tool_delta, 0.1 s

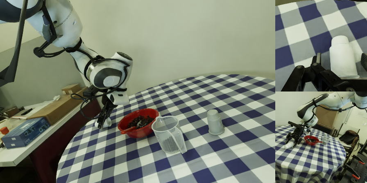R -283 341 763, -62 77 16, 25 0 97, 72. Camera 362, -10 30 95, 95 32 0

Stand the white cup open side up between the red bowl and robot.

R501500502500499501460
